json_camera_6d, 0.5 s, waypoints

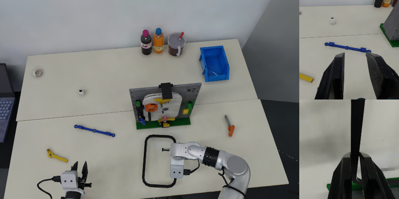R 108 236 941, 4 33 94, -100 -4 5, 10. L -251 238 822, 1 -70 71, 100 -1 -3, 27. Camera 1017, -2 -44 -90
{"right": {"position": [0.108, 0.236, 0.941], "rotation": [-0.054, 0.943, -0.329, -0.998, -0.040, 0.051], "gripper": 0.010}, "left": {"position": [-0.251, 0.238, 0.822], "rotation": [-0.029, -0.711, -0.702, 1.000, -0.014, -0.028], "gripper": 0.027}}

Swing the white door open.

{"right": {"position": [0.139, 0.239, 0.899], "rotation": [-0.292, 0.812, -0.505, -0.951, -0.301, 0.066], "gripper": 0.000}, "left": {"position": [-0.248, 0.237, 0.823], "rotation": [-0.030, -0.711, -0.702, 1.000, -0.014, -0.028], "gripper": 0.027}}
